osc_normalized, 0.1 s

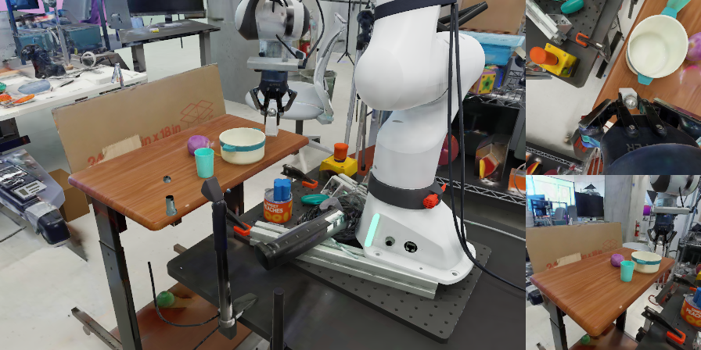R 478 -196 70, -10 18 -98, 86 51 0, 31. Camera -257 693 509, 58 -67 -47, -75 -66 0

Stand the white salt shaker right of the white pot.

[0.001, -0.003, 0.000, 0.000, 0.000, 0.000, 1.00]
